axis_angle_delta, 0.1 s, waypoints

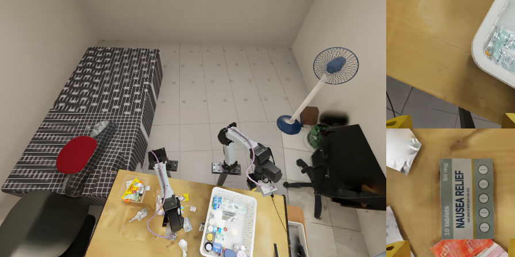R 399 -101 65, 39 -1 -92, -1 -100 0, 62. L 198 354 265, 40 14 -91, 33 -94 0, 54. Camera 482 18 1269, -54 -3 -84, -6 100 0

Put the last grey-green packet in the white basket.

right position: 0.4 -0.1 0.2; rotation: -0.23 -0.74 -0.63 1.2; gripper: 6.1
left position: 0.0 0.0 0.0; rotation: 0.30 0.01 -0.96 0.1; gripper: 5.5
